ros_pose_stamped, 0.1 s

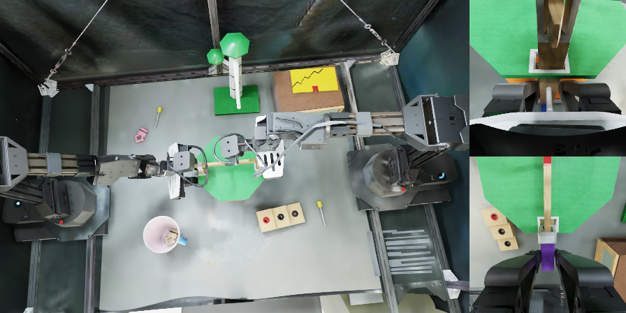R 44 -113 201, 0 -3 -100, 100 -1 0, 15. L 44 68 96, -4 -80 -60, -100 2 4, 20. Camera -184 -12 1019, 28 -1 -96, -9 -100 -1
right_pose: {position: {x: 0.0440, y: -0.1131, z: 0.2007}, orientation: {x: 0.709, y: 0.705, z: -0.014, w: 0.011}}
right_gripper: {position: 0.0154}
left_pose: {position: {x: 0.0443, y: 0.0677, z: 0.0958}, orientation: {x: 0.633, y: -0.632, z: 0.300, w: 0.331}}
left_gripper: {position: 0.0197}

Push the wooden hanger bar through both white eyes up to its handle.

right_pose: {position: {x: 0.0440, y: -0.1130, z: 0.2007}, orientation: {x: 0.709, y: 0.705, z: -0.014, w: 0.011}}
right_gripper: {position: 0.0000}
left_gripper: {position: 0.0000}
